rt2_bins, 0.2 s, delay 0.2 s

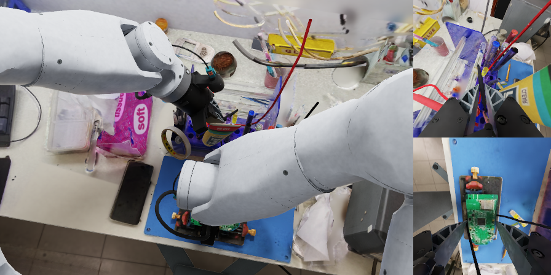R 237 4 54, 1 -6 -100, 100 0 1, 55. L 431 33 149, 6 -56 -82, -95 -30 13, 11. Camera 121 2 790, 38 7 -92, 18 -98 0

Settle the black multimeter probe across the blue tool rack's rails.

0 132 124 135 129 128 138 119 128 128 128 128 128 128 244
